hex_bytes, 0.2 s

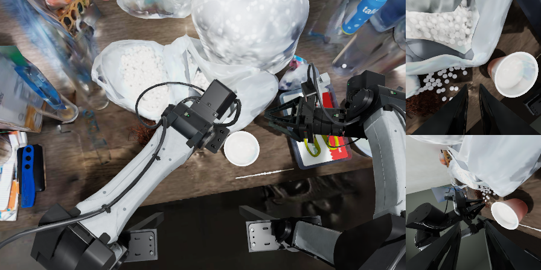R 162 569 149, -88 45 18, 40 88 -25, 42. L 26 666 136, 22 96 15, 82 -10 -56, 22. Camera 762, 1 98 19, 100 -1 0

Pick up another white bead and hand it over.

8008008008008008009137917D18E08577697E8C6C
